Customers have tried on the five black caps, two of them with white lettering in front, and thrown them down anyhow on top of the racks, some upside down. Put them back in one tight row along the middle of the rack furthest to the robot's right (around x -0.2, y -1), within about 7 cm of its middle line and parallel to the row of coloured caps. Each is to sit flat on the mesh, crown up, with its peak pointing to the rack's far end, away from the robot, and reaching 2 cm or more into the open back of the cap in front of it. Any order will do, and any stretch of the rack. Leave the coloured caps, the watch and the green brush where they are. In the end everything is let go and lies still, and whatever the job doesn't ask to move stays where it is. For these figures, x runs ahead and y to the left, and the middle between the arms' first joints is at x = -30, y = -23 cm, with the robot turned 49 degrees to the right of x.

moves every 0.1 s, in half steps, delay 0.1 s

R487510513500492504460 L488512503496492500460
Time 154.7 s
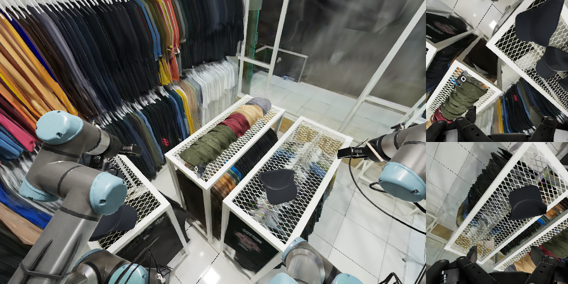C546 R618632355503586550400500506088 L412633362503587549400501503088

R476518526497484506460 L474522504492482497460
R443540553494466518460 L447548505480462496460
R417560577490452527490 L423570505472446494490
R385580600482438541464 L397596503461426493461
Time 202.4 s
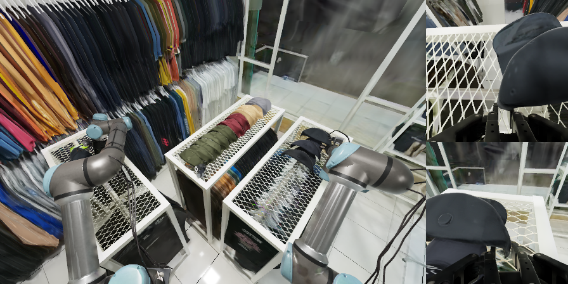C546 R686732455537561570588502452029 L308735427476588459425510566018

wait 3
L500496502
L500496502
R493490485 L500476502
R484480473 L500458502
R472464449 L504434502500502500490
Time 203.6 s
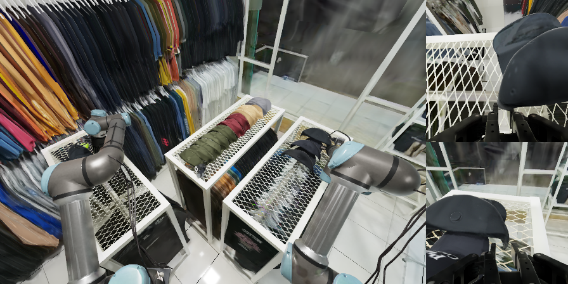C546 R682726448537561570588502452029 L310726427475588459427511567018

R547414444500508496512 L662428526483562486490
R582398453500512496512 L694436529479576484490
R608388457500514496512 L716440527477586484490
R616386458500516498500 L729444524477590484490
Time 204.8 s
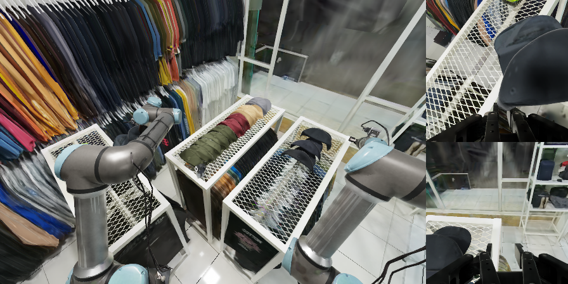C546 R706696433546562564580502440041 L384704434455586477521535591018

R508496495 L740444507495596484490
R504498496 L743446503497594484490
L743448501499594486490
L745452497501592486490
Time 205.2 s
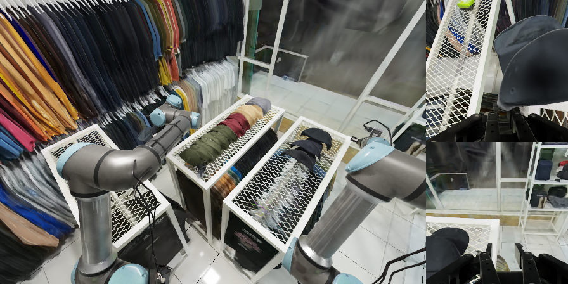C546 R708695432547562563579502439041 L412697435455589493557535575018

L746456493501592486490
L746462487503592486490
L747468482503592486490
L747476476505590488490
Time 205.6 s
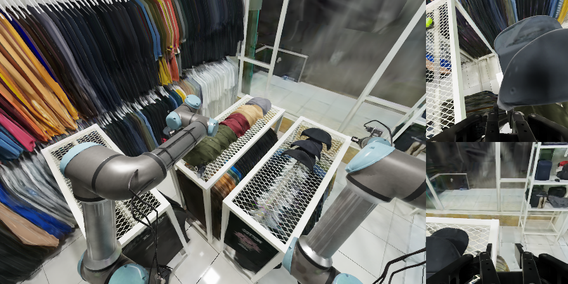C546 R708695432547562563579502439041 L441692435461592510583530547018

L748482470505590488490
L748490462505588490490
L747498453505588490490
L746510443507588493490
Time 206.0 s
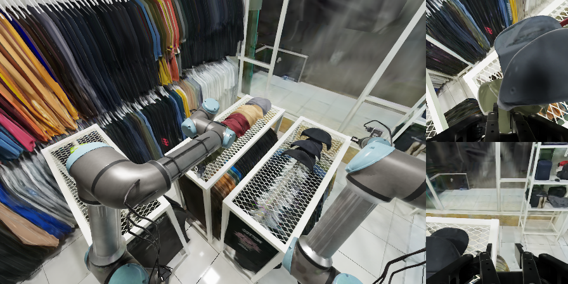C546 R708695432547562563579502439041 L471689432472593524596525514018

L742518437507588493490
L739530427509586493490
L734538420508586495490
L729548410508584495490
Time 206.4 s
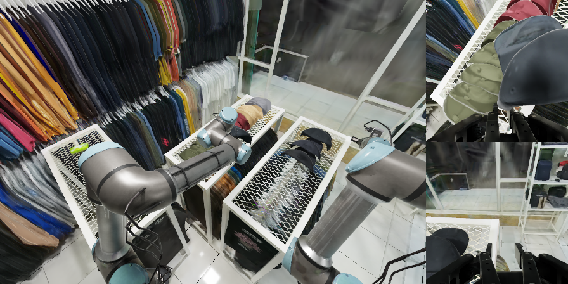C546 R708695432547562563579502439041 L500691425486593535595522479018

L725556403508584497490
L720570397508582497490
L714578392510580499490
L704590391510576499490
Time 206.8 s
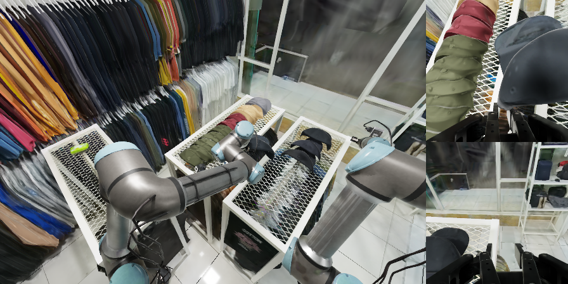C546 R708695432547562563579502439041 L527697415501591541583522449018

L696600393510574499490
L673608407510564499490
L654614419508556499490
L622610442506542499490
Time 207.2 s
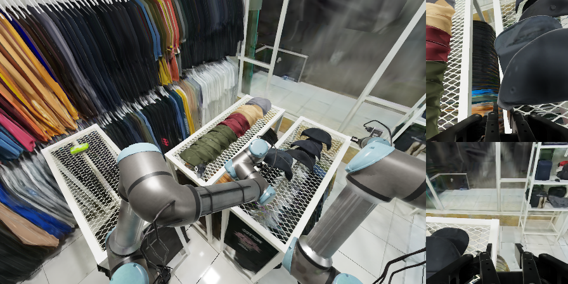C546 R708695432547562563579502439041 L550708403514590542564524427018

L596608462506532501490
L568590480504520500490
L547576492502512500490
L530552499500508500490
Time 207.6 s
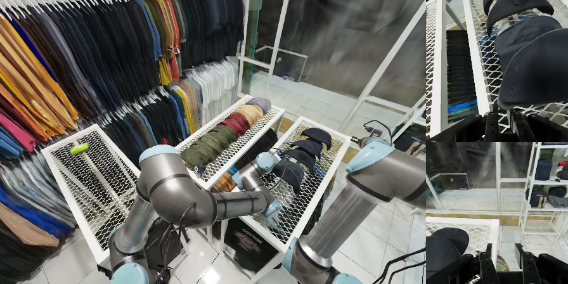C546 R708695432547562563579502439041 L563720397521588542553526419018

L518534502
L510520501
L506512501
L502508500
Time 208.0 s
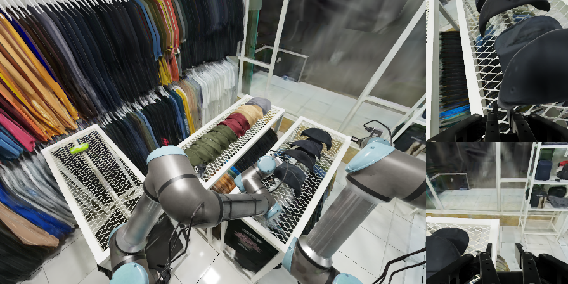C546 R708695432547562563579502439041 L566724397522588542551526418018

L502504500
hold
hold
hold
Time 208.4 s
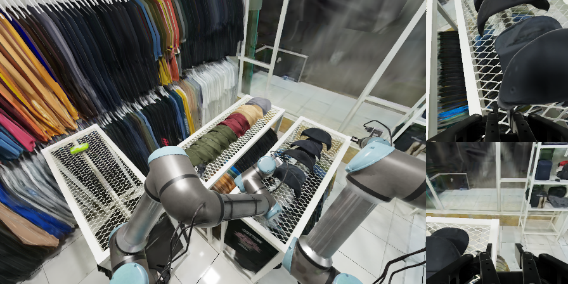C546 R708695432547562563579502439041 L566725397522588541550526418018

hold
L503514506502498500490
L511528511502496498490
L526540524502494496490
L539546538503492494490
L550540551501494494490
L557532561500496496490
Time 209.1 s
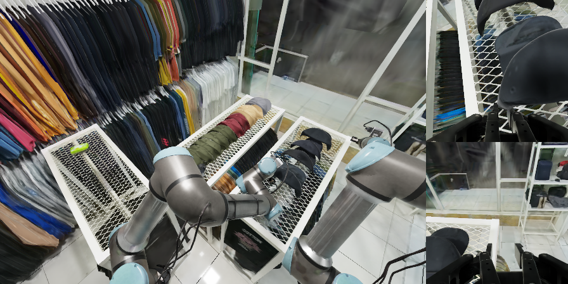C546 R708695432547562563579502439041 L569729400522588542552526419018

L559522565
L560516566502498498490
L553510557
L546508550502500498490
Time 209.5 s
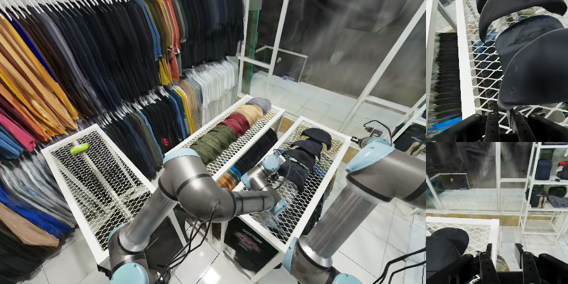C546 R708695432547562563579502439041 L576732407523587543554525420018

L535508539502500496490
L529508533
L520506522
L513504515
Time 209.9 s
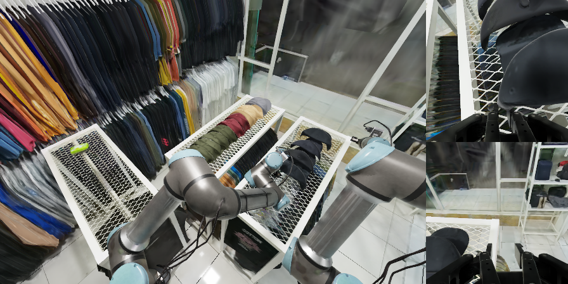C546 R708695432547562563579502439041 L580733412524587544554525420017

L507502509502500498514
L504502504502500500511
L502502502502500500511
L502500502502500500511
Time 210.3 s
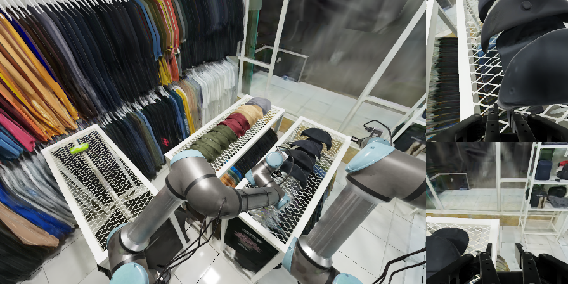C546 R708695432547562563579502439041 L581734414524586544555525420017

L502500500500500500511
hold
hold
hold
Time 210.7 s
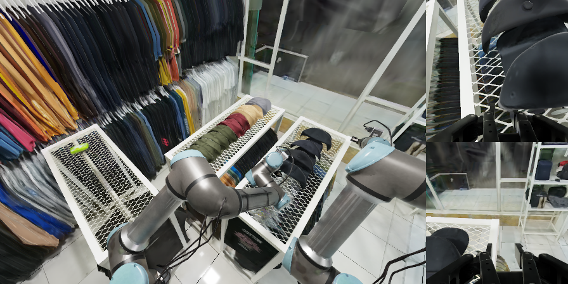C546 R708695432547562563579502439041 L582734414524586544555526420028

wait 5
L487488491
L474478482
L449446463
L432412448
L404384429
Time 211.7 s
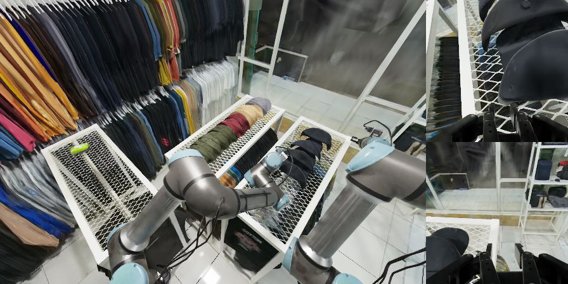C546 R708695432547562563579502439041 L579732412524587544554525420028

L381362417498500500500
L353360409494498499512
L336362403490496499512
L318376402486494499512
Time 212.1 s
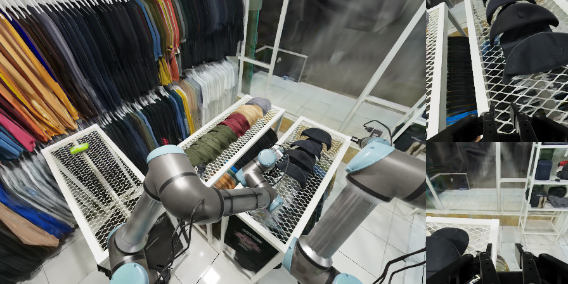C546 R708695432547562563579502439041 L566717403524587543555525420028

L304390402482492498512
L290410403478490498506
L282426405476488498500
L276442404472486498500
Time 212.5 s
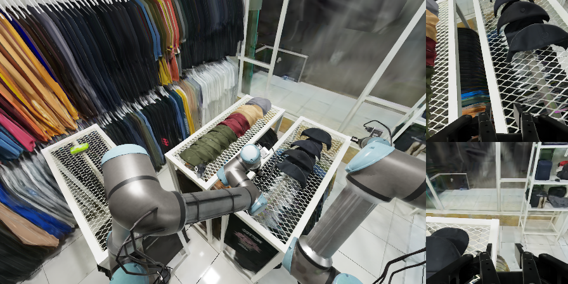C546 R708695432547562563579502439041 L544703391524590538557519420041

L273454406468482495500
L272468404466480495500
L272476402464476493500
L272484400463474491500
